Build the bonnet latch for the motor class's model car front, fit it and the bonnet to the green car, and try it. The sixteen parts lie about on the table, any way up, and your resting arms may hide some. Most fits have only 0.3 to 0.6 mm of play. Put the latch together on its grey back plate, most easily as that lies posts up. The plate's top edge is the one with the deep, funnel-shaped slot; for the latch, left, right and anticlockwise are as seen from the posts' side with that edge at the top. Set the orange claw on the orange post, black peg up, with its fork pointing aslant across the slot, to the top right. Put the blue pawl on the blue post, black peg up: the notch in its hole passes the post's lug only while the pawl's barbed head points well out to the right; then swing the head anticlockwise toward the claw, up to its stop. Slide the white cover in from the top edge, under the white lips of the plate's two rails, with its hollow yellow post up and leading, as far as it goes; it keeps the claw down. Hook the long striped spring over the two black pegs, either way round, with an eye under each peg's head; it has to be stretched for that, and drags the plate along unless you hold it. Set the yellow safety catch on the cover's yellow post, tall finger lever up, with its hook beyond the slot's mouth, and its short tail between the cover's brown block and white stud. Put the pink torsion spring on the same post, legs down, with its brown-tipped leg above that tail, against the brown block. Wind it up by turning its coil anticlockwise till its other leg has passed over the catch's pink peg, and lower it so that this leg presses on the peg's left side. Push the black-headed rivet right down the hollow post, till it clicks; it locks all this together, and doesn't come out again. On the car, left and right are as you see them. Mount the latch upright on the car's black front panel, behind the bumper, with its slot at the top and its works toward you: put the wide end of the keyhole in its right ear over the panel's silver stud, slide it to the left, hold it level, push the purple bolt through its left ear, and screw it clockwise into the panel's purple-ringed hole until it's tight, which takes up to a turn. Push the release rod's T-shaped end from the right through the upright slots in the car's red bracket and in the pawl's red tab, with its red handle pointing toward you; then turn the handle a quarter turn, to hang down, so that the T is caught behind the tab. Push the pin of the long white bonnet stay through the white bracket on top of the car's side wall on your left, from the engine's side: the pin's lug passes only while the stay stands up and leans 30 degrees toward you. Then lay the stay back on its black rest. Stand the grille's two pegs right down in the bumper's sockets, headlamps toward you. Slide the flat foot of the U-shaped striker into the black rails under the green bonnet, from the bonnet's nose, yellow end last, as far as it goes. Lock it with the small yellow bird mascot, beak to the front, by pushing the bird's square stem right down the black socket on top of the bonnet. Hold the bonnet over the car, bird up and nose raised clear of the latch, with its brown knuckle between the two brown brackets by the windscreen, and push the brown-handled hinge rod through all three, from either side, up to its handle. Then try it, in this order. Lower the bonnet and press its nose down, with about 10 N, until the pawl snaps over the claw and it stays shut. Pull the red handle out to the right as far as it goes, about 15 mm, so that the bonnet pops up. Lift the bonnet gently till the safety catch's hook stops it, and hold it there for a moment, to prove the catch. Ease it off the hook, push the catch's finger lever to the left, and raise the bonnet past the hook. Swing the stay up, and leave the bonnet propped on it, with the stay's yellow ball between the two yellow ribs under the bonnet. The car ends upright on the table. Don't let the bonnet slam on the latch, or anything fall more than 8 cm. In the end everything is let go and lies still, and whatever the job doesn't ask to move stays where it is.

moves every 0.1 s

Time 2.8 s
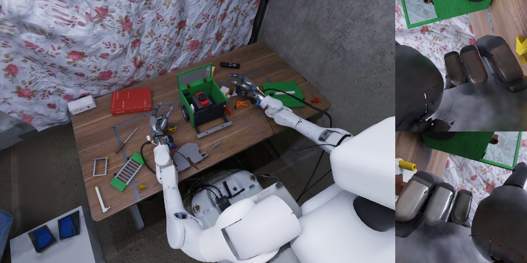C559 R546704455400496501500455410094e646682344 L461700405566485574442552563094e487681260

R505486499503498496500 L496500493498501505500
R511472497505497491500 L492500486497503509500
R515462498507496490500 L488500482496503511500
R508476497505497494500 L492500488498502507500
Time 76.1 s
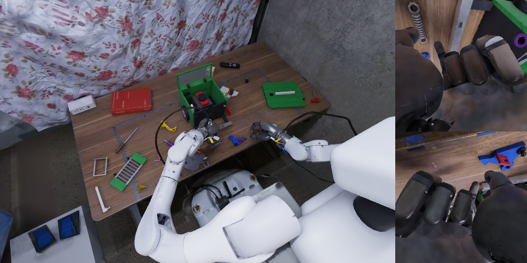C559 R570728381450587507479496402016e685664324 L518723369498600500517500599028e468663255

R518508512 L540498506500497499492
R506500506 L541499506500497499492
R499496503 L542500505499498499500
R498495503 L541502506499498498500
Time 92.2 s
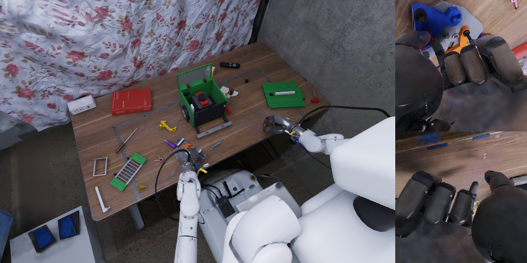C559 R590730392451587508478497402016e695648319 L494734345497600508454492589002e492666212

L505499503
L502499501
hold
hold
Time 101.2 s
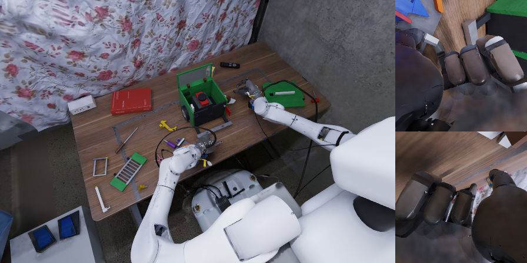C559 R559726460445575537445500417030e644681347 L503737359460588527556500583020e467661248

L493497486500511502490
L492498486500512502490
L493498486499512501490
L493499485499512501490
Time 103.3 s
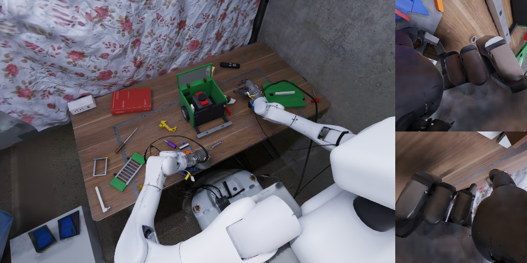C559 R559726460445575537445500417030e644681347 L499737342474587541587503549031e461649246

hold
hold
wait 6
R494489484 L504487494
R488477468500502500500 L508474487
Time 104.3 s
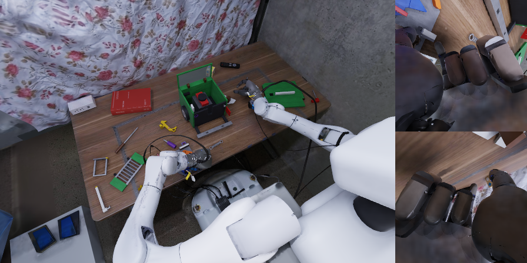C559 R558723457446575538444501417030e644682345 L500734341474588541587503550034e460648245

R487488469 L504481490
R491504479 L500495496
R497513485 Le504509498
R497510488499501500500 Le505511498
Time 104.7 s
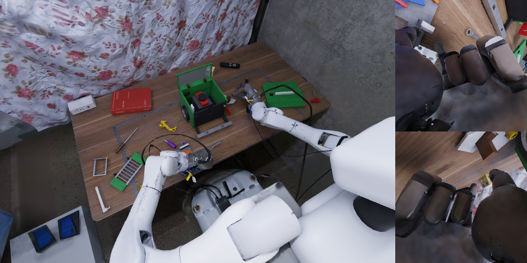C559 R554722449445574538443500418030e643684341 L500731339473587541587504549034e460646243

R497508490
R498507492
R498508492
R498507493
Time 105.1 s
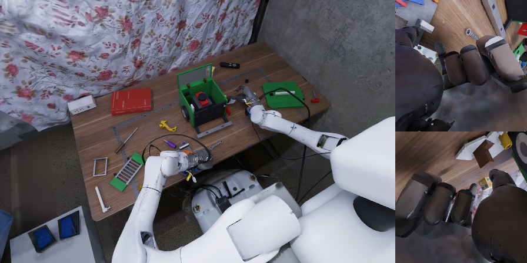C559 R553724447445574539442500418030e642685340 L501731339473587541587503549034e461647242

R498507492 Le504509499
R499505494 Le505510499
R500504496
R500502498
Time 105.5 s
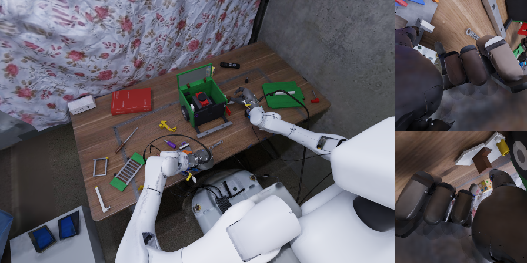C559 R553726445445575538442500418030e642686338 L501731339473587541587503549034e462649242

R500502499
hold
hold
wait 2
R497506501
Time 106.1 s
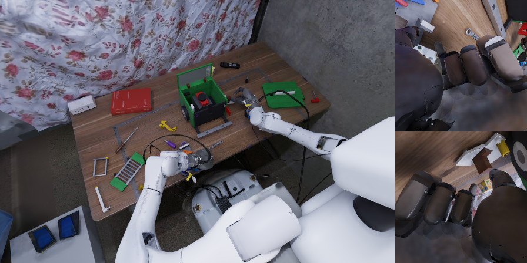C559 R552726445445575538442500418030e642686338 L501731339473587541587503549034e462649242

R494510503
R494510504500501501500
R495506505
R495506504
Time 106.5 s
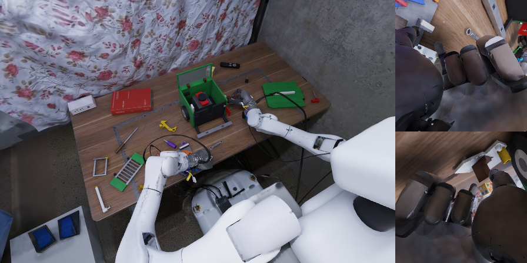C559 R550730446445574539442499419030e639686339 L501731339473587541587503549034e462649242

R497503503
R497502503
R497503504
R496504504
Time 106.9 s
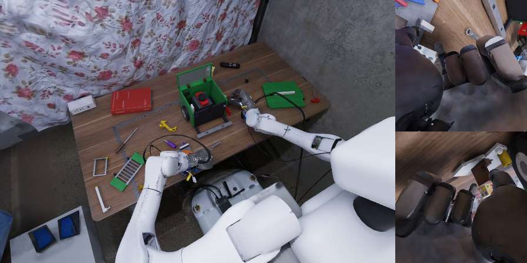C559 R549732447445574539442499419030e637686339 L501731339473587541587503549034e462649242

R496504503
R498501502
hold
R500499501500500500468
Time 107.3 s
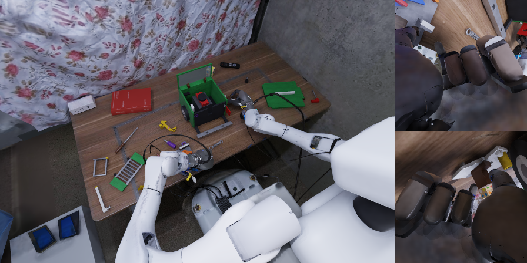C559 R548733447445574539442499419024e636686340 L501731339473587541587503549034e462649242

R500499501500500500468
R500499501500500500485
R500499501500500500485
R500499501500500500485
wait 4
R502486499499500501490
R505472498
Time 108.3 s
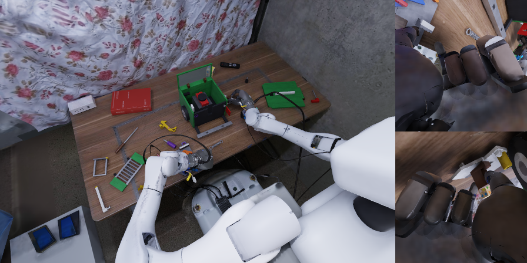C559 R549730447445574538442498419017e638686339 L501731339473587541587503549034e462649242

R517472493497499507490
R527483487495498512490
R533493486495499510490
R531495482494499511490
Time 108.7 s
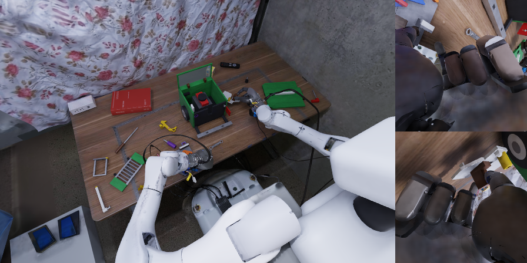C559 R557723442434568531445484418017e650685334 L501731339473587541587503549034e462649242

R530495478494499513490
R529497480495499511490
R527500476495500508490
R526498472496500508490
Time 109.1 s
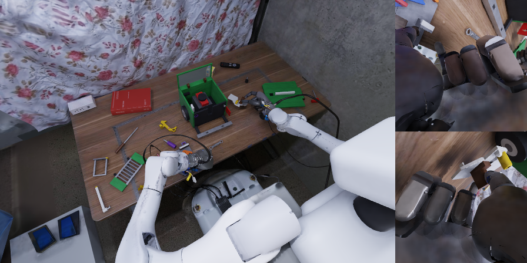C559 R567720434423559525450470419017e662683324 L501731339473587541587503549034e462649242

R525499469496499509490
R519501479497499505490
R516502477
R513499470500500501490
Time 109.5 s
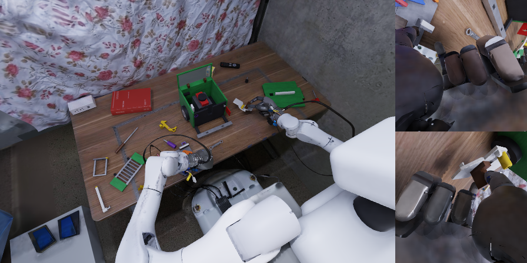C559 R573720424419554523453464419017e671680314 L501731339473587541587503549034e462649242

R514502463
R511503474499500501490
R507504474501500498490
R505503469503500494490
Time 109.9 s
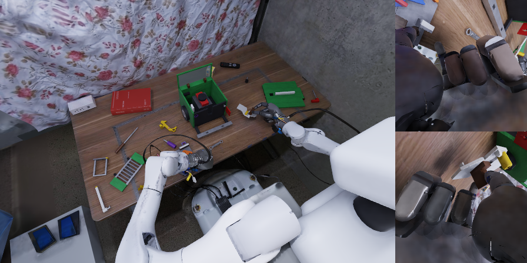C559 R577720413420555524452467419017e676677305 L501731339473587541587503549034e462649242

R501505460503500493490
R500505470501500495490
R497507470502500493490
R496506467505500489490
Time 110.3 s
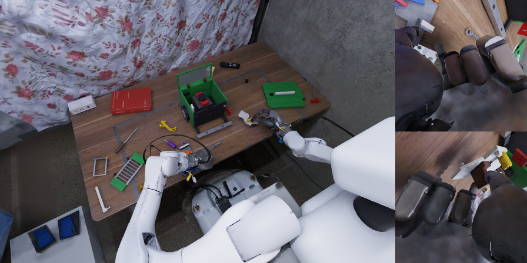C559 R578721402427562528448477418017e677675300 L501731339473587541587503549034e462649242

R492508462504500490490
R488510462504500489490
R487510465504500489490e482511478
R485508469504500492490e480511475
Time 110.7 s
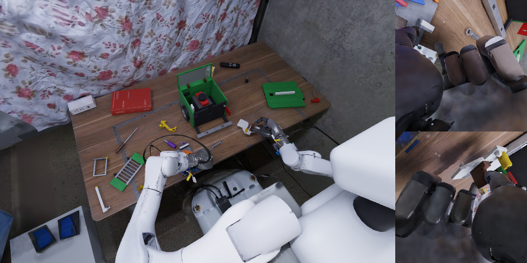C559 R574724389438571534445493417017e673678295 L501731339473587541587503549034e462649242

R490508477501501495490
R494513484500500496490
R495511492501500497490
R496512493e487503481
